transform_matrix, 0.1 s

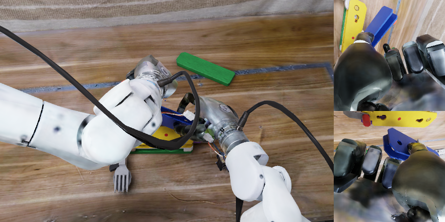R 501 -56 161, 39 58 -72, -88 46 -11, 19, tips -8 -144 243, -8 -172 243, 5 -144 145, 30 -140 147, 46 -147 132. L 522 11 217, 32 39 -86, 88 -45 13, 30, tips -47 145 234, -45 184 232, -22 150 141, 1 149 140, 15 160 128. Camera 29 42 881, 57 -9 -82, -15 -99 0
right matrix: -0.267 -0.882 0.389 0.501 -0.673 0.460 0.580 -0.056 -0.690 -0.107 -0.716 0.161; gripper: 0.019; thumb: -0.008 -0.144 0.243; index: -0.008 -0.172 0.243; middle: 0.005 -0.144 0.145; ring: 0.030 -0.140 0.147; little: 0.046 -0.147 0.132
left matrix: 0.339 0.885 0.319 0.522 0.806 -0.448 0.387 0.011 0.486 0.126 -0.865 0.217; gripper: 0.030; thumb: -0.047 0.145 0.234; index: -0.045 0.184 0.232; middle: -0.022 0.150 0.141; ring: 0.001 0.149 0.140; little: 0.015 0.160 0.128

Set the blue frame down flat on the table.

right matrix: -0.258 -0.884 0.390 0.500 -0.674 0.454 0.583 -0.049 -0.692 -0.112 -0.713 0.162; gripper: 0.000; index: -0.008 -0.171 0.243
left gripper: 0.032; thumb: -0.046 0.145 0.233; index: -0.045 0.183 0.232
